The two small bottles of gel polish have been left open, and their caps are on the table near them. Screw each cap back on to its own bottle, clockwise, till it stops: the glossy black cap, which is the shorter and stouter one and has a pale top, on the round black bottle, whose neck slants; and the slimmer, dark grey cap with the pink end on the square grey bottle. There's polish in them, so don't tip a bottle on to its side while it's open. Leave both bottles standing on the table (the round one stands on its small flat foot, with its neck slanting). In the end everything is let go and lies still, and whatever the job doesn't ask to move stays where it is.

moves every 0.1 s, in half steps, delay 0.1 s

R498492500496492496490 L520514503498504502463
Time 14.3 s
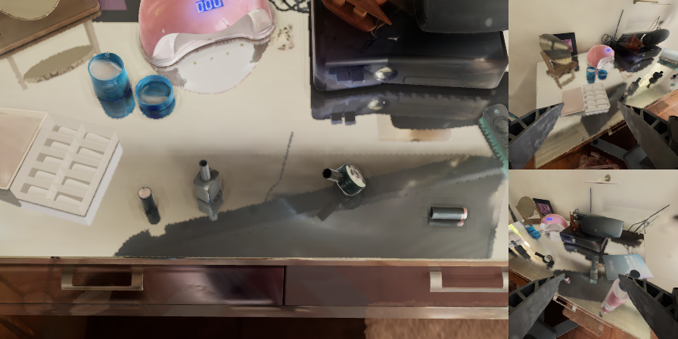C561 R602664335470558575593501537082e612628210 L407667337535561571590498457083e390638216

R496486500495486490490 L540528508496506504463
R490484507493480488494 L560538509494512506476
R483490509493478488500 L566540510494516506495
R483492511493480488500 L562536510494516506500
R475498511493478488500 L562536508494516506500
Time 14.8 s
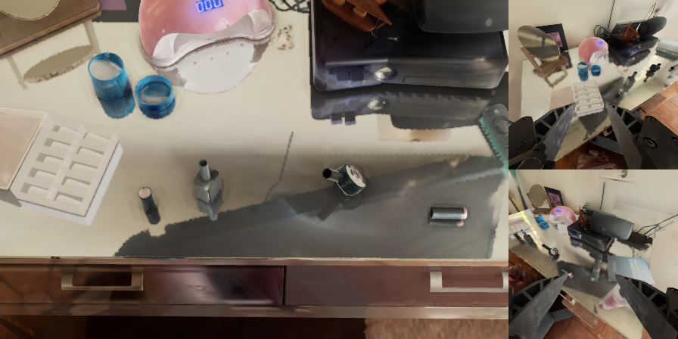C561 R599661336464566566586495551073e615625216 L419676340538566564586500449046e387636222

R467500514493476488500 L566536510494516506500
R467502516493478490500 L564536508492516506500
R463508518493478490500 L562536508492518506500e479466557
R457514520493476490500 L564538510492520506500
R455514517494476492500 L558540507492518508500
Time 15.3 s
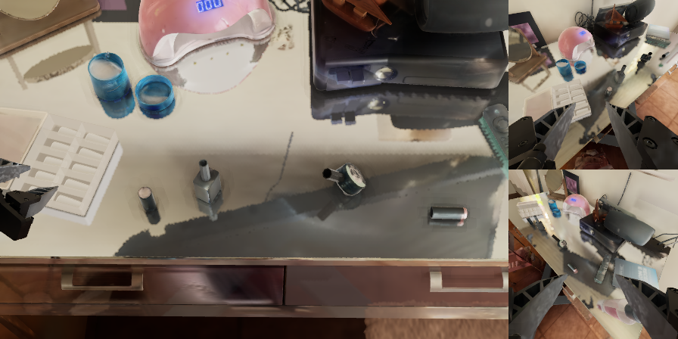C561 R590662339459574554573490568073e619622227 L435685342543572554578501437046e383630234

R453516521494476492500 L556542507494516506500
R449520523494474492500 L558544509494516504500
R447520521494476494500 L554546507492514506500
R445526521494476494500 L547548511494510504500
R443530523494474492500 L545554515498506502500
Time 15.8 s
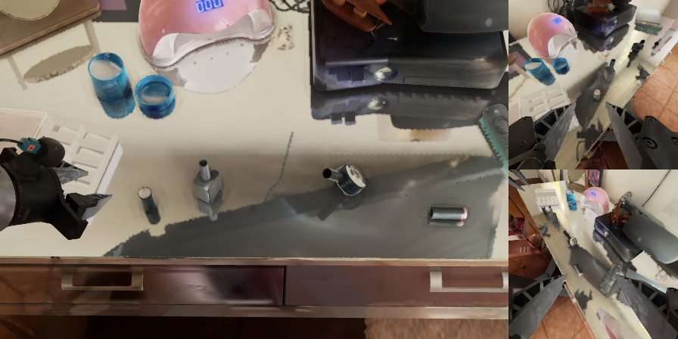C561 R579666345455578542557489582073e621620242 L448695345546576546570500429046e381622251

R443530521492474494500 L539556512
R441532523494474496500 L524536503
R438536524494472494500 L506514498
R443536521494474494500
R441534521494474496500
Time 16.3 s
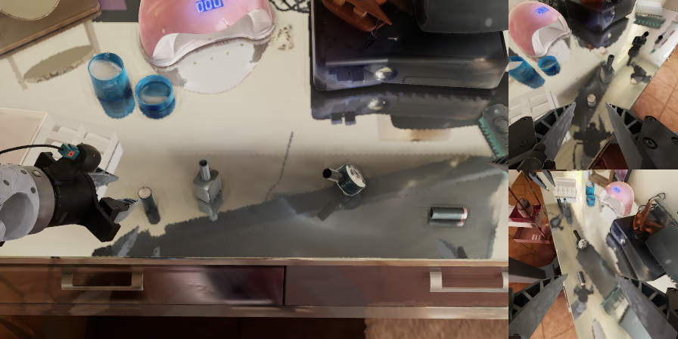C561 R565674351451583528536490593073e619620258 L453702347546576545569501428046e382618261

R441538521494474498500
R445536519494476498500
R445540517494474498500 Le502490506
R441542519494470498500 Le502490506
R449538515494474498500
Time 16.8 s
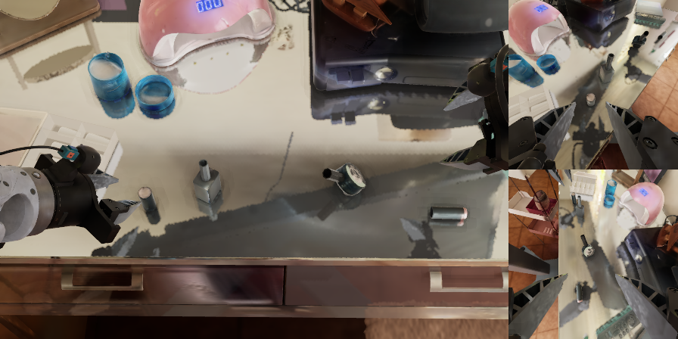C561 R551682356448584513513493599073e614620275 L453702347546577545569500428046e382618262

R451538515494472498500
R453540515494472500500
R457534512496478500500
R467530508496478500500
R474528504496478502500
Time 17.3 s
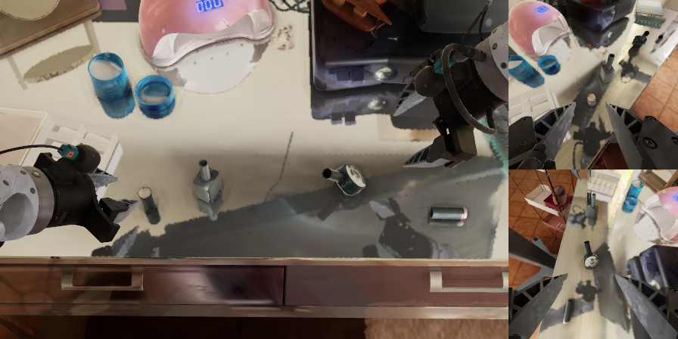C561 R541690359447585498491496600073e605622289 L453702347546577545569500428046e382617262

R476526505496482500500
R480522503496484500500
R486514503498490500500
R490514501498492500500
R494514498498488502500
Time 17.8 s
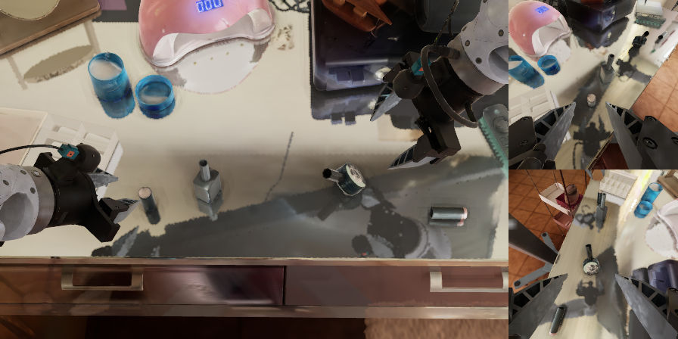C561 R537694360447584490479498598073e599624296 L453702347546576545569500428046e382617262

R494516498498488502500
R494514500498490502500
R492512498496490500500e481492517
R492512498496492500500e479490517
R494508502500490500500
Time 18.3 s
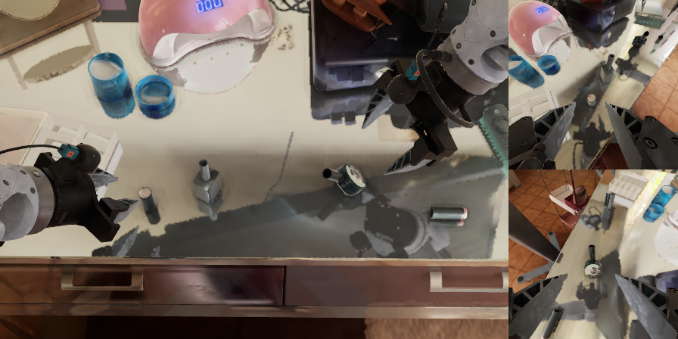C561 R535697359447583483470500595073e595625299 L453702347546576545569500428046e382617262

R498502504500494500500
hold
hold
hold
hold
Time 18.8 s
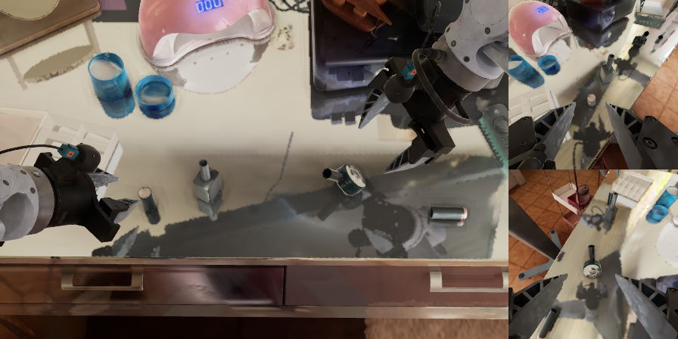C561 R535697360447583482468500595073e593625301 L453702347546576545569500428046e383617264

R492524496500498500500 L506516504
R486544495500496500500 L513530511498500500500
R482560491 L516542509
R484556491498496500500 L514540509
R486548491 L512534507
R488540493 L510528505
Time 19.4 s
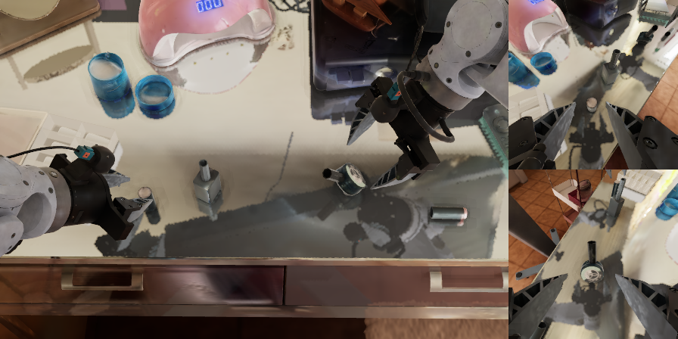C561 R531708359448583480465500594073e590629303 L456710350546577545570500428046e385615272

R492528496500498500500 L508518504e514484533
R492522496 L506514502e514482529
R492518498e492498506 L504510504
R492518496e492496506 L504508504
R496512498 L504506502
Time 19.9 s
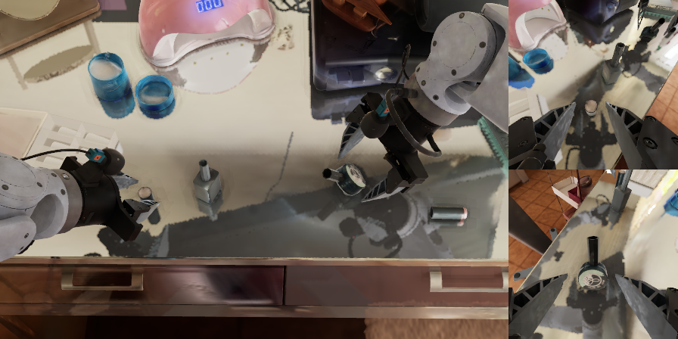C561 R529714357448583479464501593073e588631304 L458713351546577544569500428046e388612278

R494508502 L504506500
R496508500 L504506502e509488517
R496510498 L502506502e511486519
R496512496 L500506502
R496510498
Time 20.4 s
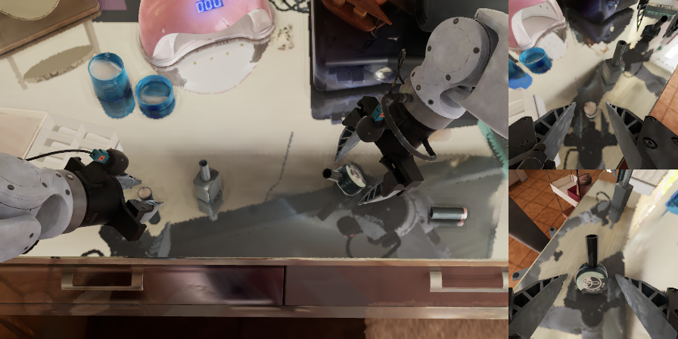C561 R528716357448583480464500593073e587631304 L459714352546577544569500428046e390611281

R498506498500500500460 L502502500500500502460
R500502500500500500460 L502502498498500500460
R500502500500500500460 L502502496498502500468
R500502498500500500460 L500500498500502500482
R500502498500500500460 L500500498500500500483
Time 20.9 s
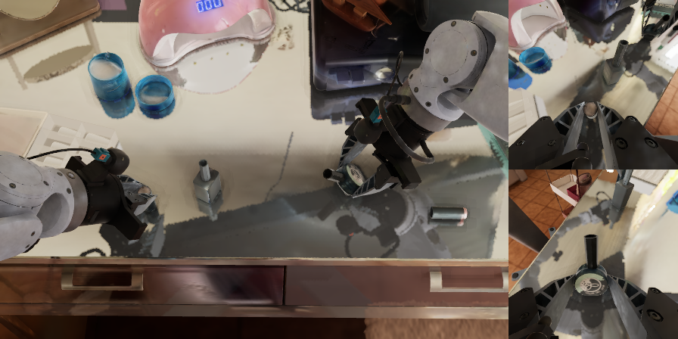C561 R528716357447583480464500593044e587631304 L459714352546577544569500428018e390611281

R500502498500500500460 L500500498500500500483
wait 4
R498486500 L502480500
R496468500 L504460498
R480462501502502502490 L516438501504498496490
R466460506506506504490 L524428499506494492490
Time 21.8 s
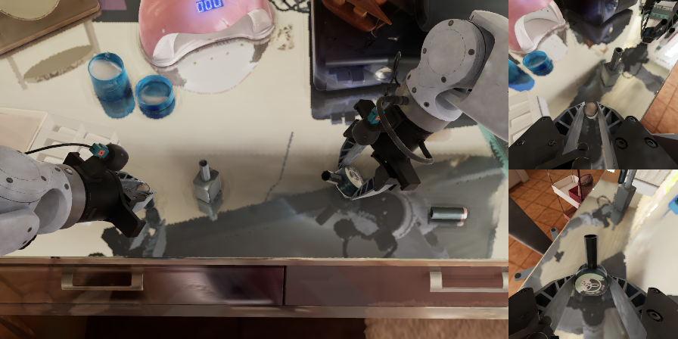C561 R526714356448583480465501594044e588630304 L460708351546577544569500428018e389610278

R458462504508508504490 L528426500509492490490
R474472504506506504490 L518452501506496492490
R484482503508510506490 L528458500507496490490
R488490505512516509490 L538450496509492488490
R488488501513518511490 L550438493511492487490
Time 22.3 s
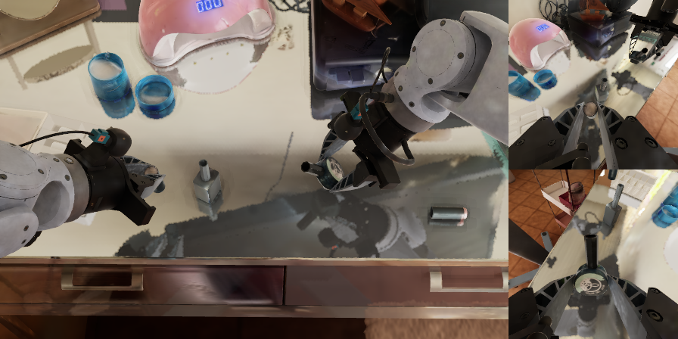C561 R519709357443581491474492596044e592628301 L466695351549570552574499432018e386609272

R494492502508512506490 L532460496507494490490
R494494498506512506490 L536466496509494490490
R490492503509516511490 L548462497511490487490
R488492499511518513490 L565456488511492483490
R496496500508512506490 L543476490507496490490
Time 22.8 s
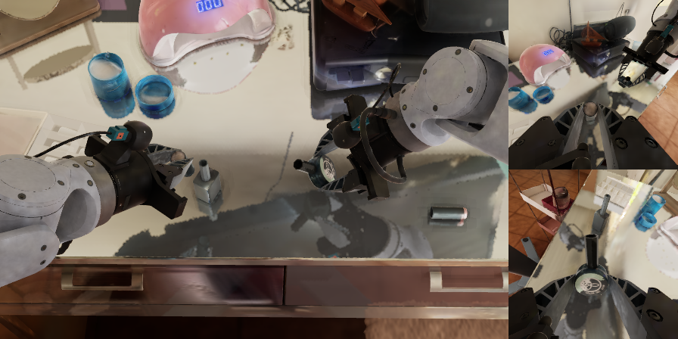C561 R516708357436577507488482598044e599629295 L478684350551559562579496439018e386610272

R494494498506512506490 L545482491507496490490
R490492503509516511490 L558478495511492485490
R488494499511518513490 L575476488511492483490
R496496498506512508490 L547490489505496490490
R494496498506510508490 L547508493505498490490
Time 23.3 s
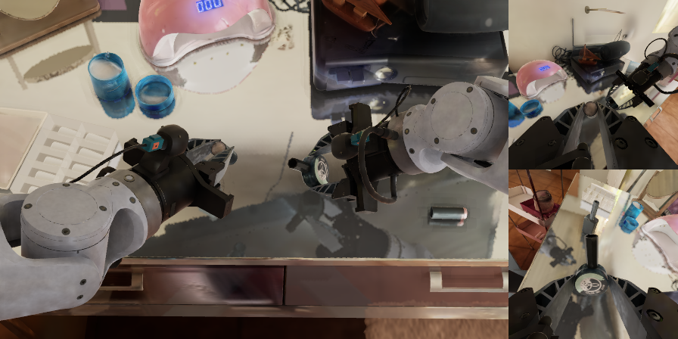C561 R514708357433571519501475597044e604631290 L490678349553549569582492443018e391609282

R492492504509514511490 L548514505509494486490
R492496498507514510490 L552520497507496488490
R494496500506512508490 L542518498505496490490
R496496500504508504490 L528512500502500494490e543484547
R490494501509514511490 L512508501e534470530
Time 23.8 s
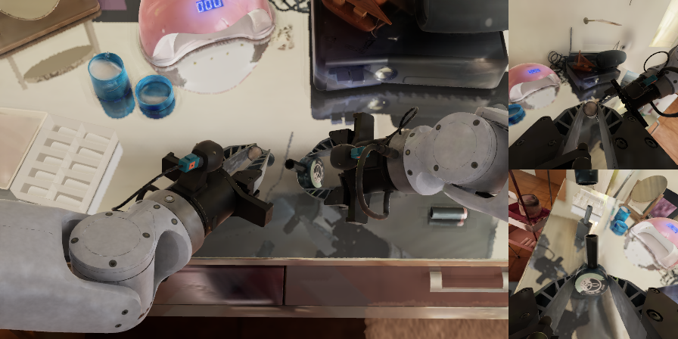C561 R513708357431565531513469594044e606633286 L500681349554539575583487446018e399611293

R486492503515522519490
R484496495515524521490
R486496495513522519490
R488496495509514513490 Le517478511
R490496495505510510490 Le521474513
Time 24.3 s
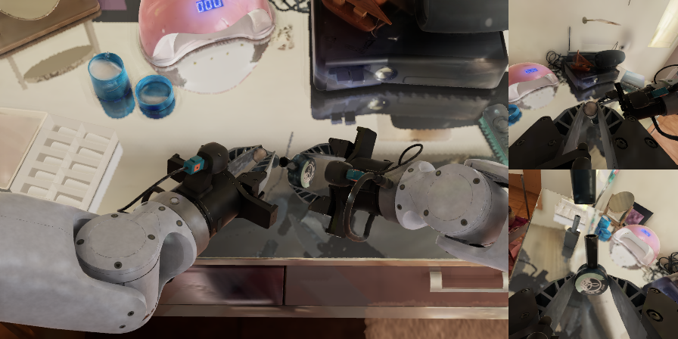C561 R509706358430550551534461585044e608637282 L500681350554539574583487446018e402608296

R490492499505510510490
R490492499507510510490
R488492501507510510490
R488494499506510508490
R490496499504504506490 Le516482509
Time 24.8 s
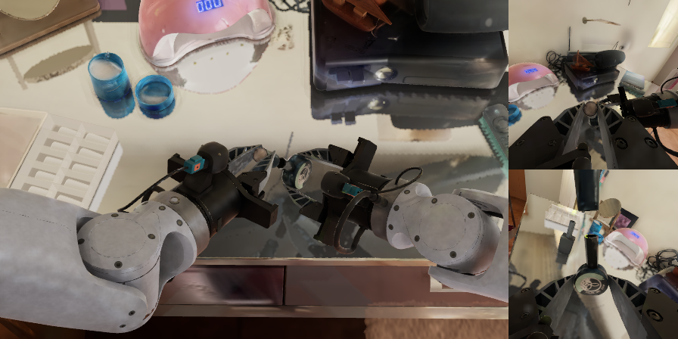C561 R508705358432541561546459579044e608640281 L500681350554539574583488446018e404605298

R492496500 Le514484509
R498496504
R498496502
R498496502
R498496502
R498496502
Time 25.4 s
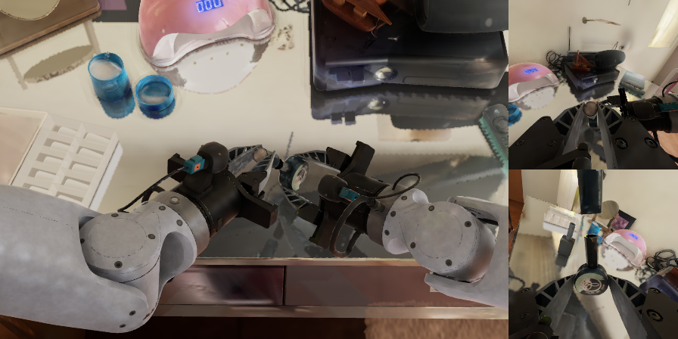C561 R507705358431539561546459579044e608641281 L500681350554539574583488446018e406604299

hold
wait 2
L504506500
L508514500
L510518501
L510518503
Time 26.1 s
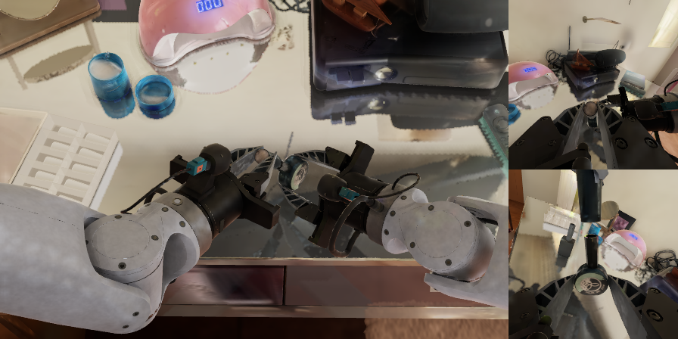C561 R507705358431539561546459579044e608641281 L501683350554539574583488446018e408604300

L508518504e525498519
L508518506e529494520
L506518504
L508516502
L508518502
